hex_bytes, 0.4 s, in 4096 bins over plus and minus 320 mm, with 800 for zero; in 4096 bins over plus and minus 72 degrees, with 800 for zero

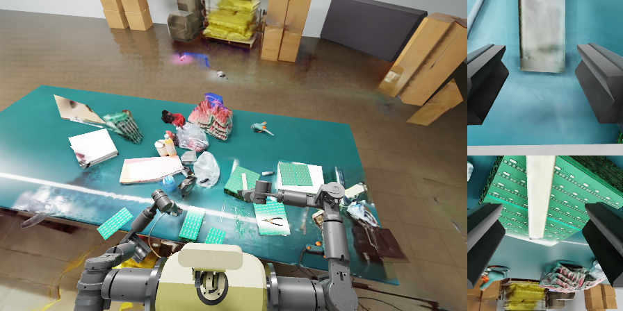R 108 1071 605, -9 79 61, -99 0 -15, 55. L -355 1206 511, 1 99 13, 100 0 -8, 48. Camera 1236, 2 77 64, 100 -2 0

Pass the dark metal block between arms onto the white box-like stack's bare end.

80080080080080080045A7FD7FF83B7FD8017F9627
